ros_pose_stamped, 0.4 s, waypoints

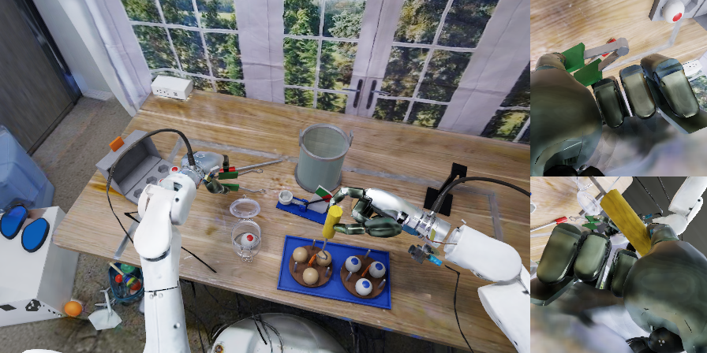R 402 -54 286, -38 87 -33, -92 -39 2, 21, tips -30 -150 240, -31 -186 242, -13 -141 144, 13 -141 142, 25 -150 134. L 555 228 142, 20 -14 -97, 93 33 14, 41, tips -40 141 239, -38 194 237, -10 148 141, 10 148 135, 28 157 124. Camera 38 19 895, 59 11 -80, 19 -98 0
right_pose: {position: {x: 0.4024, y: -0.0539, z: 0.2862}, orientation: {x: -0.676, y: 0.455, z: 0.489, w: 0.312}}
right_gripper: {position: 0.0213}
right_thumb: {thumb_x: -0.0299, thumb_y: -0.1501, thumb_z: 0.2396}
right_index: {index_x: -0.0310, index_y: -0.1857, index_z: 0.2421}
right_middle: {middle_x: -0.0135, middle_y: -0.1406, middle_z: 0.1441}
right_ring: {ring_x: 0.0127, ring_y: -0.1410, ring_z: 0.1420}
right_little: {little_x: 0.0252, little_y: -0.1496, little_z: 0.1344}
left_pose: {position: {x: 0.5548, y: 0.2277, z: 0.1421}, orientation: {x: 0.581, y: 0.805, z: 0.001, w: 0.121}}
left_gripper: {position: 0.0411}
left_thumb: {thumb_x: -0.0396, thumb_y: 0.1407, thumb_z: 0.2388}
left_index: {index_x: -0.0384, index_y: 0.1940, index_z: 0.2368}
left_middle: {middle_x: -0.0102, middle_y: 0.1483, middle_z: 0.1410}
left_ring: {ring_x: 0.0104, ring_y: 0.1480, ring_z: 0.1347}
left_little: {little_x: 0.0282, little_y: 0.1567, little_z: 0.1238}

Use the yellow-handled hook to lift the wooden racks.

right_pose: {position: {x: 0.4026, y: -0.0544, z: 0.2860}, orientation: {x: -0.676, y: 0.455, z: 0.490, w: 0.311}}
right_gripper: {position: 0.0000}
right_thumb: {thumb_x: -0.0304, thumb_y: -0.1490, thumb_z: 0.2400}
right_index: {index_x: -0.0307, index_y: -0.1848, index_z: 0.2419}
right_ring: {ring_x: 0.0127, ring_y: -0.1409, ring_z: 0.1422}
right_little: {little_x: 0.0252, little_y: -0.1497, little_z: 0.1344}
left_pose: {position: {x: 0.5120, y: 0.2653, z: 0.0471}, orientation: {x: 0.495, y: 0.851, z: -0.098, w: 0.144}}
left_gripper: {position: 0.0433}
left_thumb: {thumb_x: -0.0392, thumb_y: 0.1416, thumb_z: 0.2386}
left_index: {index_x: -0.0384, index_y: 0.1939, index_z: 0.2368}
